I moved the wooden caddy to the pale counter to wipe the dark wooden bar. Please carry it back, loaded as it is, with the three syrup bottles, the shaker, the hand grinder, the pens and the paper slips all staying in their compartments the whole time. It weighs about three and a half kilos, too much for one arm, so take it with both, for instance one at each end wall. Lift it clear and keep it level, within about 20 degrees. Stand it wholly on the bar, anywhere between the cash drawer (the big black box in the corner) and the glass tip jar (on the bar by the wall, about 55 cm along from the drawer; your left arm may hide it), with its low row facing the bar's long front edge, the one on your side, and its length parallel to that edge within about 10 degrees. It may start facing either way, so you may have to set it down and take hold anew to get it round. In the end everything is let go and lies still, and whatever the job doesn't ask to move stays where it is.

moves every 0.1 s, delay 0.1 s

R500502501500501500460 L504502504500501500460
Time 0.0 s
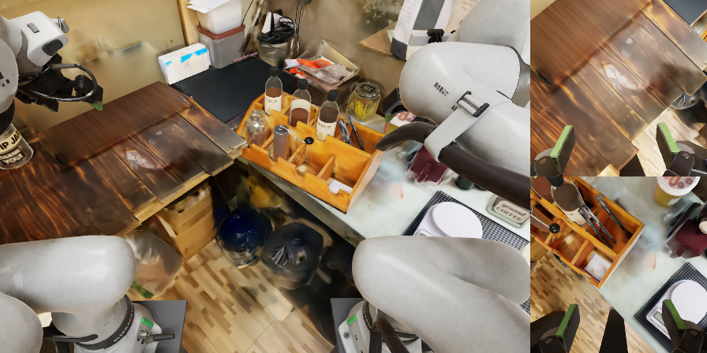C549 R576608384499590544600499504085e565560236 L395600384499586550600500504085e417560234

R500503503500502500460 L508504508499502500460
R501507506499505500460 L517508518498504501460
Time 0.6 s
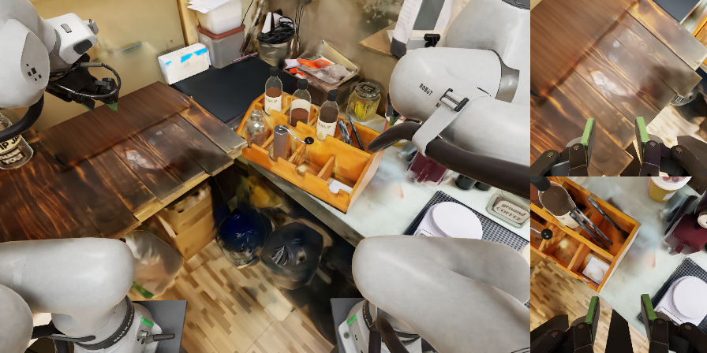C549 R576612386502591542600500495036e562556240 L404605392501588548600501496034e413552242

R501509510499507500500 L526511527498506501490
R501506507500504500500 L516507519499503500500
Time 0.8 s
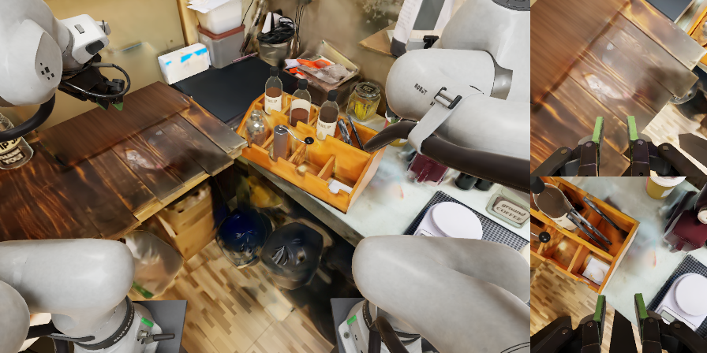C549 R576614388504591541599500490032e561554242 L410607397502589546600502491023e412548247

R501506506500504500500 L514505516499503500500
R501507507499506501500 L519507517499504500500
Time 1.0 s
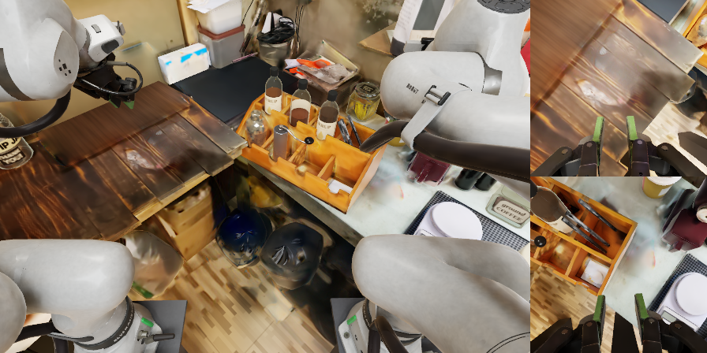C549 R577615389505591541599500488032e560552244 L412608400503589546599502489024e411545252

R501511510499507500500 L527512526498506500500
R500506508499504500500 L516508519498503500500
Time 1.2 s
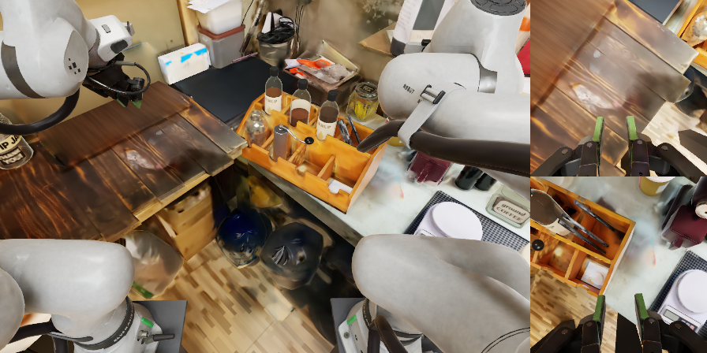C549 R577617391507591540598500482032e559551246 L418611405505590544599502485024e410542257

R500505506500504500500 L514505516499503500500
R501507507500506501500 L518506518499505501500
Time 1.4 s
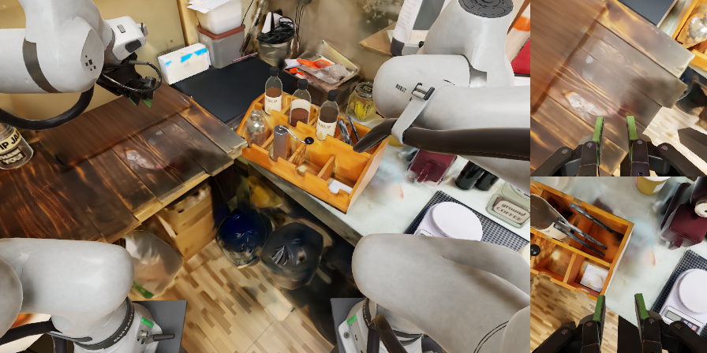C549 R577618392508591540598500480032e559549249 L420611407505590544599502483024e410540262

R501511510499507500500 L526512526498506501500
R501507507499504500500 L516508520499504500500
